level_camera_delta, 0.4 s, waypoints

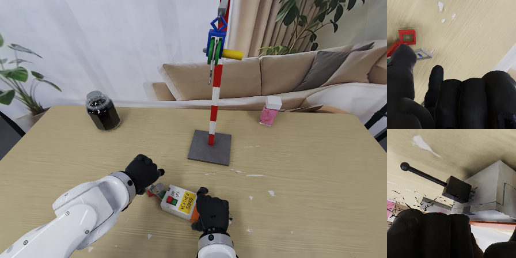R 42 591 190, -31 89 34, -33 24 -91, 80, tips -23 -88 213, -5 -198 208, -4 -128 129, 4 -129 100, 23 -132 101. L -159 529 258, -11 99 4, 34 0 94, 33, tips -18 138 197, -5 174 189, -21 139 96, -6 135 87, 10 128 81. Camera 621, -1 74 68, 100 1 0

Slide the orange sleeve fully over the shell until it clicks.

R499500500500500500456t500500500i499499500 L496514500500500501501t500500500
